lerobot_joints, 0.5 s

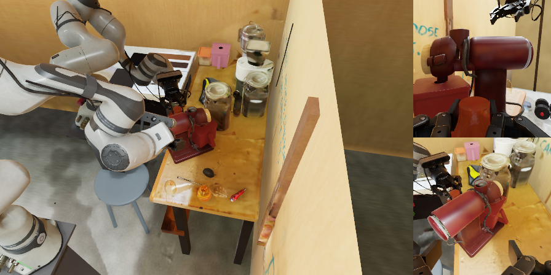R joints -19 -15 56 -146 94 138 -119, 380 84 289, 13 75 -64, 99 -17 0, 88. L joints -49 -74 129 -143 -2 124 132, 321 373 120, 44 -90 -3, -90 -44 0, 42. Camera 628 -523 1080, -12 62 -78, 98 18 0
{"right_j1.pos": -19.2, "right_j2.pos": -14.8, "right_j3.pos": 55.6, "right_j4.pos": -146.5, "right_j5.pos": 93.9, "right_j6.pos": 137.9, "right_j7.pos": -118.9, "right_grip.pos": 100, "left_j1.pos": -49.2, "left_j2.pos": -73.9, "left_j3.pos": 129.5, "left_j4.pos": -143.4, "left_j5.pos": -1.8, "left_j6.pos": 124.0, "left_j7.pos": 132.1, "left_grip.pos": 48}

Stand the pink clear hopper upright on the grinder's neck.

{"right_j1.pos": -19.2, "right_j2.pos": -14.8, "right_j3.pos": 55.7, "right_j4.pos": -146.5, "right_j5.pos": 93.9, "right_j6.pos": 137.9, "right_j7.pos": -118.9, "right_grip.pos": 100, "left_j1.pos": -47.3, "left_j2.pos": -71.4, "left_j3.pos": 125.5, "left_j4.pos": -145.7, "left_j5.pos": -4.1, "left_j6.pos": 123.4, "left_j7.pos": 130.4, "left_grip.pos": 3}
